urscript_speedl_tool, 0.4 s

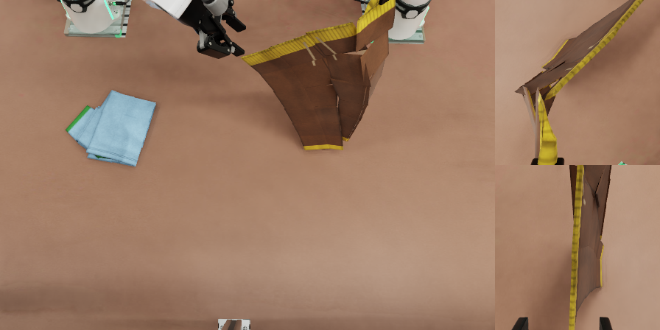R -17 577 446, 60 80 3, -6 8 -99, 51. L 212 450 435, 11 99 6, -55 1 83, 12. Camera 1040, 0 95 32, 100 0 0

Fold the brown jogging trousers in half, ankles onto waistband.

speedl(in_tool([0.000, 0.000, 0.002, 0.00, 0.00, 0.00]), a=5) # right
rq_move(109) # right
speedl(in_tool([0.000, 0.000, 0.000, 0.00, 0.00, 0.00]), a=5) # left
rq_move(255) # left
